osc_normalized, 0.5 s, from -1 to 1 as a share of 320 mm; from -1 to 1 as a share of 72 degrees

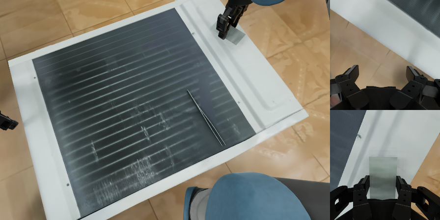R 501 -307 344, -1 1 -100, 66 -75 -1, 46. L 334 313 320, 4 -1 -100, -65 -76 -1, 85. Camera 83 -65 834, 37 -5 -93, -15 -99 0

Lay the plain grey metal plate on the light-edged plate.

[0.000, 0.000, -0.076, 0.000, 0.000, 0.000, 0.28, 0.000, 0.000, 0.000, 0.000, 0.000, 0.000, -1.00]
